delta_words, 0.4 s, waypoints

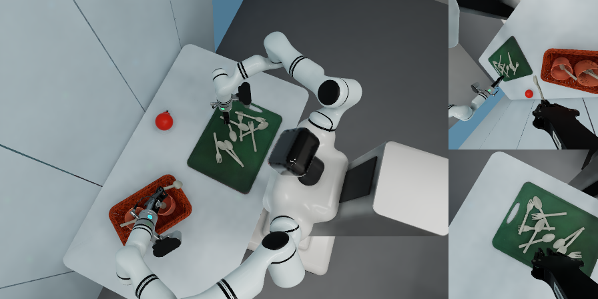R 13 1217 503, 7 100 -2, 3 -2 -100, 17. L -223 1000 153, 3 73 69, -76 46 -46, 3. Camera 1312, 0 96 29, 100 0 0

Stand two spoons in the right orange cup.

R right 5 down 39 away 20 cw 21 tipright 2 close 1 L left 57 up 4 near 47 tipnear 10 cw 4 tipleft 11 close 3
